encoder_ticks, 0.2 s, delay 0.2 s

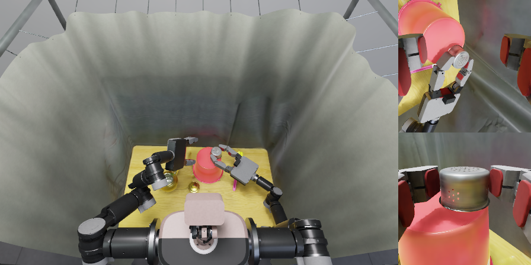R joints -90 100 -87 66 -83 54 -118, 547 -86 222, 62 79 -1, 79 -62 -5, 62. L joints -137 -117 147 -111 -9 121 -149, 488 46 350, 52 -37 -77, 79 -14 60, 106. Camera -108 10 1445, 55 0 -84, 0 -100 0
1028,3186,1056,2799,1100,2661,704,62,484,720,3715,790,1943,3422,350,106

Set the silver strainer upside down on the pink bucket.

1040,3190,1069,2743,1119,2673,624,61,484,720,3715,790,1943,3422,350,106
